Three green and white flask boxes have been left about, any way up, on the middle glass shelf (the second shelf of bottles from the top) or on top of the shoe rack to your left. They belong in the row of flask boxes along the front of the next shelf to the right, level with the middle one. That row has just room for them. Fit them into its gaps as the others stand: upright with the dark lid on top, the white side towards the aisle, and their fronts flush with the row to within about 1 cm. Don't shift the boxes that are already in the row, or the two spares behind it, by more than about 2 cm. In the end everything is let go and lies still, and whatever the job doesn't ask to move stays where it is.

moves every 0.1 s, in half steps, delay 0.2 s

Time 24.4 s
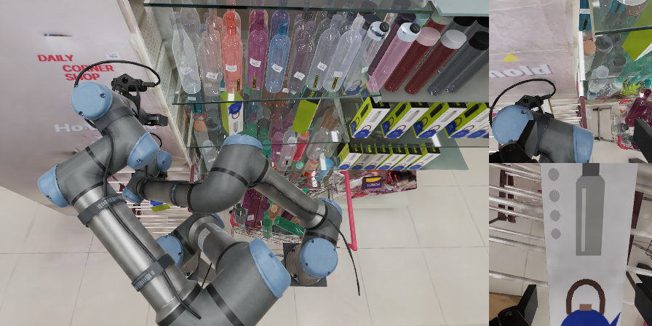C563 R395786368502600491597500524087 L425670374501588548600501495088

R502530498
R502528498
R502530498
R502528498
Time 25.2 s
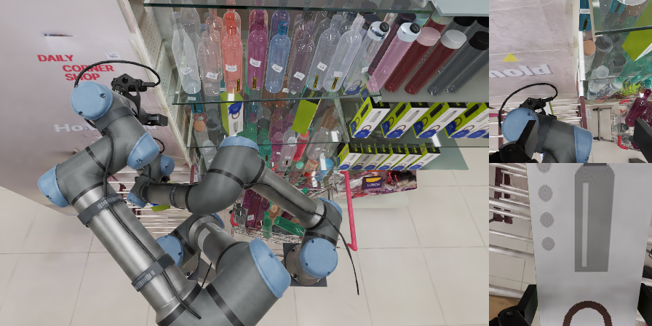C563 R396795368502600491597500524087 L425670374501588548600501495088

R500508498
R500506500500500498462
R502506500500500498462
R502504500500500500463
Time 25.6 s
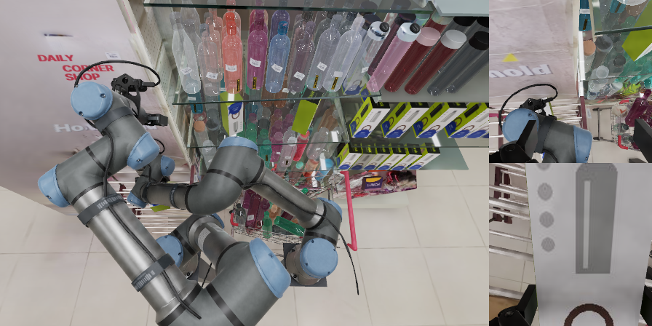C563 R395796367502600491597500524087 L425670374501588548600501495088

R502504500500500500476
R502502500500500500477
R502500500500500498477
R502494500
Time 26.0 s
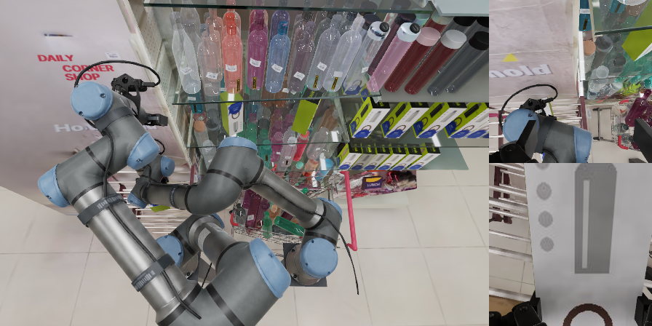C563 R395796367502600491597500524073 L425670374501588548600501495088

R502486500
R500480494
R497474488
R497474482
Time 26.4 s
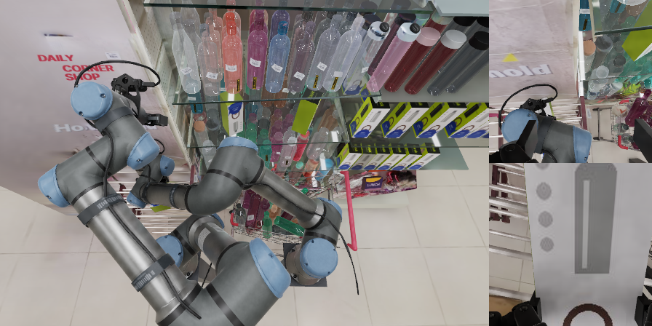C563 R396795367503600491597499524073 L425670374501588548600501495088

R499476482
R499476482
R499476482
R499484490
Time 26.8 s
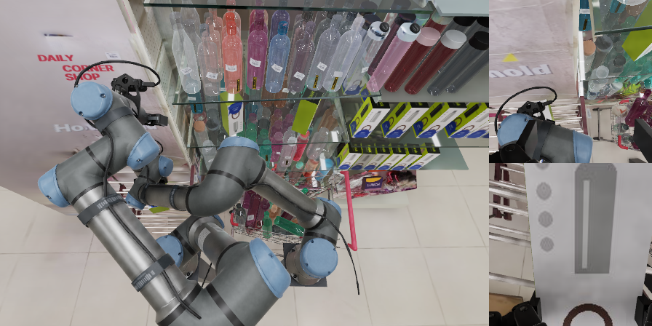C563 R396792364503600491597499524073 L425670374501588548600501495088

R498492496
R498496500
R498496500
R498496500
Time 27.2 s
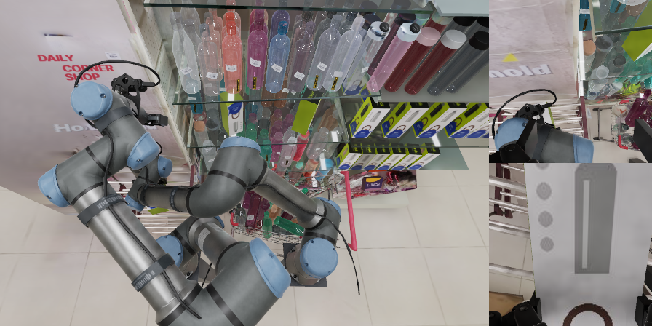C563 R396789362503600491597499524073 L425670374501588548600501495088

R498496500
R498496500
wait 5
R510496503498502500490
R540484504494504500490
R586470507486508499490
R632456505480512499490
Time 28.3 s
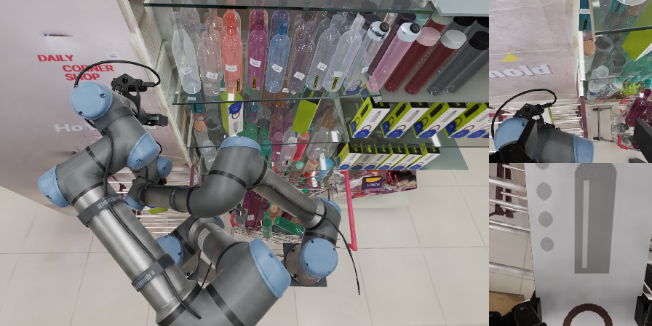C563 R396788362503600491597500524073 L425670374501588548600501495088

R668444499474516501490
R695434486470518500490
R716430469466520502490
R723432450466522502490
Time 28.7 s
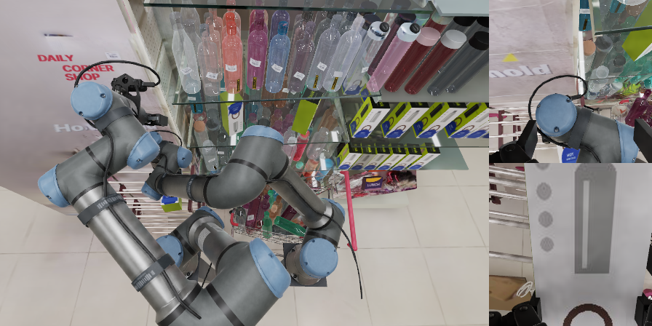C563 R420780362502597478599502516073 L425670374501588548600501495088

R724438430466524506490
R713446415468524506490
R693454408470524508490
R667462407474522509490
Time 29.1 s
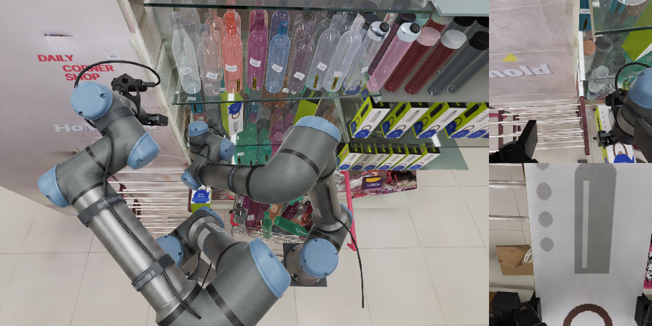C563 R460767353495590457600506501073 L425670374501588548600501495088

R635472413478520509490
R600482429482514507490
R560492455488510505490
R527498479494504502490
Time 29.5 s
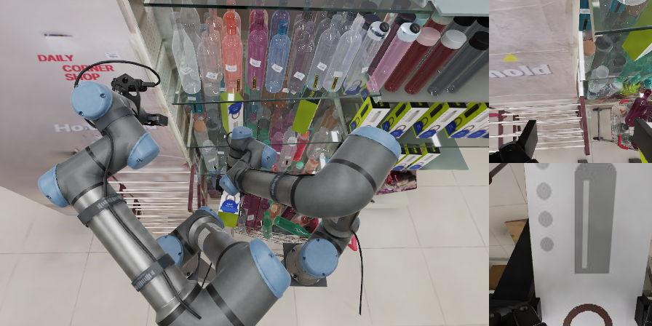C563 R487761338484583446599510487073 L425670374501588548600501495088

R508502494
hold
hold
hold
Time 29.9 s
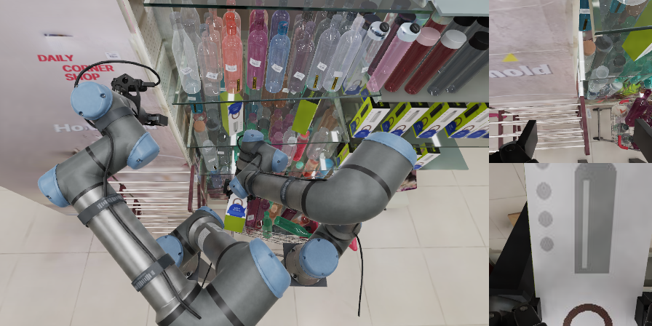C563 R495759332480579442598512482073 L425670374501588548600501495088

R504502504502502500490
R507500520502506504490
R516496543504514508490
R525494565505522514490
R537490586509528517490
R555488605513534521490
R574484620515538521490
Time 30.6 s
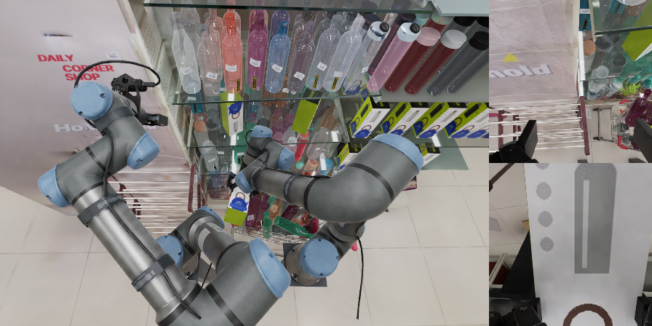C563 R498758341470580447595518474073 L425670374501588548600501495088

R593480631519544523490
R617476632523548523490
R643470634527550523490
R668466625529552522490
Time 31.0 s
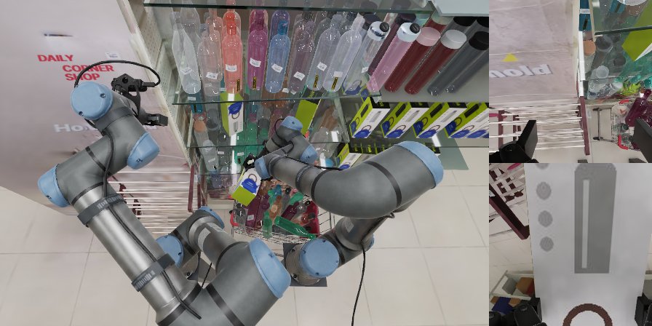C563 R512755363448578466582534454073 L425670374501588548600501495088

R690462614533552518490
R709458595537554516490
R724456574537552512490
R734454546538552508490
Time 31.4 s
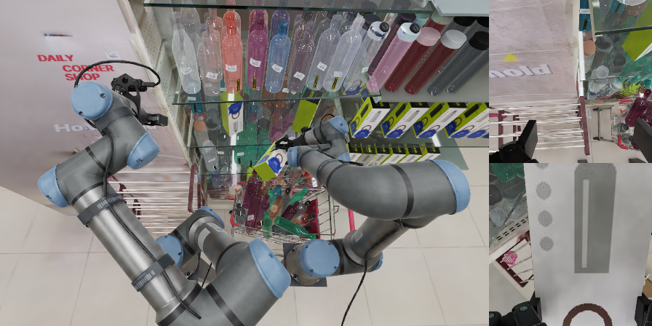C563 R543748386433574501558554439073 L425670374501588548600501495088

R735452522538550502490
R732450498536548498490
R722454476534546496490
R707454457530542494490
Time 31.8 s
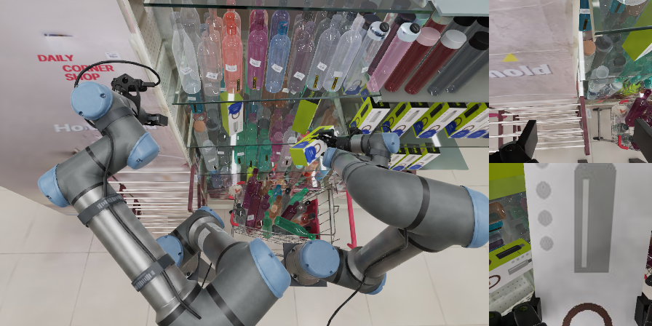C563 R585740394437566541535571440073 L425670374501588548600501495088

R685458444528540491490
R662464436525534489490
R636468437521530489490
R607476442517522491490
